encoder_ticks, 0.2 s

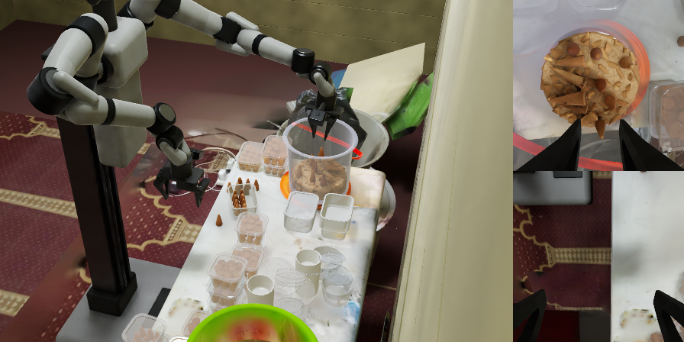R joints -70 77 -93 -135 4 47 -48, 267 -215 167, -4 -1 -100, 100 -1 -4, 89. L joints -48 27 -37 -79 -26 25 -90, 559 147 197, -6 -18 -98, -100 5 5, 31. Camera 846 -1446 1274, -23 76 -60, 96 29 0
1247,2922,989,516,2092,2586,1501,89,1504,2359,1630,1146,1752,2331,1020,31

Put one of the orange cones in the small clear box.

1247,2922,989,516,2092,2585,1501,89,1519,2323,1596,1232,1747,2268,1072,31
